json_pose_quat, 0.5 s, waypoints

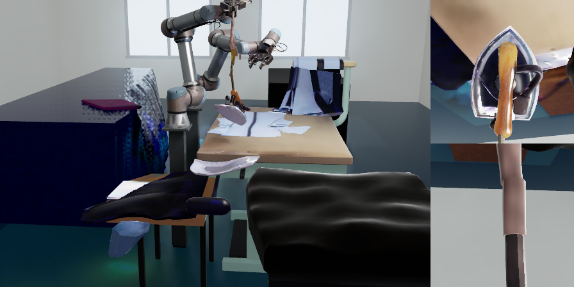R 359 -655 702, 7 -96 -27, 100 7 0, 12. L 469 -391 389, -36 -76 -54, 91 -41 -2, 58. Camera 528 -3149 701, -10 96 -27, 99 10 0
{"right": {"position": [0.359, -0.655, 0.702], "rotation": [0.442, 0.544, 0.583, -0.411], "gripper": 0.012}, "left": {"position": [0.469, -0.391, 0.389], "rotation": [0.251, 0.735, 0.481, -0.407], "gripper": 0.058}}

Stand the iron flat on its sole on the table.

{"right": {"position": [0.365, -0.617, 0.702], "rotation": [0.440, 0.546, 0.581, -0.413], "gripper": 0.000}, "left": {"position": [0.472, -0.429, 0.384], "rotation": [0.244, 0.757, 0.437, -0.419], "gripper": 0.059}}
